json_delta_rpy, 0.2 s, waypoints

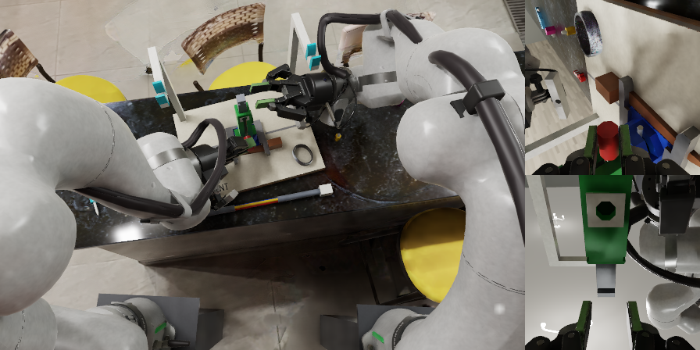R 492 36 221, -31 91 28, -95 -32 0, 31. L 435 66 81, 53 -69 -49, -15 50 -86, 18. Camera 75 5 917, 32 2 -95, 4 -100 -1

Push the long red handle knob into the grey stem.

{"right": {"rotation": {"roll": 0.0, "pitch": 0.0, "yaw": -0.1}}, "left": {"position": {"x": -1.0, "y": -2.0, "z": -3.5}, "rotation": {"roll": -1.2, "pitch": -0.3, "yaw": 0.2}, "grip": 0.00}}
